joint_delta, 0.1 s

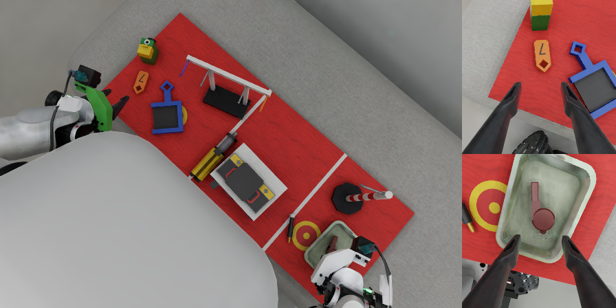R joints -3 -31 -1 -15 32 8 78, 235 -238 64, 30 9 -95, 29 -96 0, 41. L joints 39 61 1 -29 -76 34 1, 171 320 91, 69 20 -69, 35 -93 8, 40. Camera 168 -14 795, 11 11 -99, 69 -72 0

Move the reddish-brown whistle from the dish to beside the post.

R456463559551525489495500 L545381479468613547362501
